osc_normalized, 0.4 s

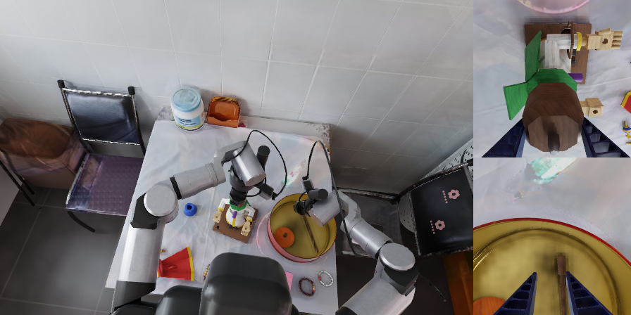R 492 -259 86, 40 13 -91, 32 -95 0, 32. L 439 14 243, 0 1 -100, -97 23 0, 54. Camera 28 0 1264, 49 3 -87, 11 -99 2

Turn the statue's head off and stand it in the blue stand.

[-0.146, 0.185, 0.194, 0.054, -0.124, -0.010, 0.24, 0.009, 0.163, 0.044, 0.004, -0.002, 0.099, 0.74]
